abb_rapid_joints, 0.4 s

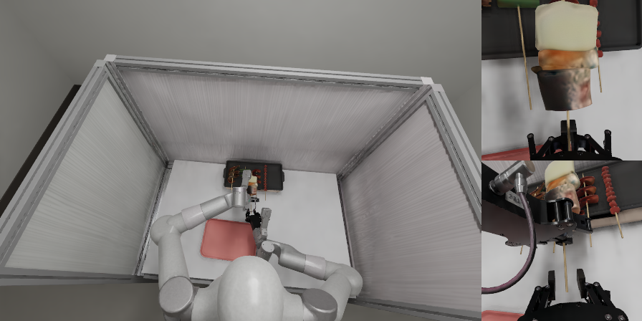R joints 33 37 -82 -118 72 -8 -64, 414 -10 133, 84 26 -48, 13 -95 -29, 28. L joints -65 23 76 -88 -140 25 69, 476 -5 142, 28 -25 -92, -1 -97 26, 3. Camera 77 45 1312, 48 2 -88, 8 -100 2
T_ROB_R: MoveAbsJ [33.4,36.5,-81.8,-117.6,72.2,-8.0,-63.7], vmax, fine, tool0;
T_ROB_R: g_MoveTo 28.1;
T_ROB_L: MoveAbsJ [-65.1,22.6,76.1,-88.4,-140.4,24.9,69.3], vmax, fine, tool0;
T_ROB_L: g_MoveTo 2.8;

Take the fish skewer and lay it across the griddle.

T_ROB_R: MoveAbsJ [33.8,35.5,-81.5,-115.6,72.8,-7.9,-62.7], vmax, fine, tool0;
T_ROB_R: g_MoveTo 28.3;
T_ROB_L: g_MoveTo 0.0;
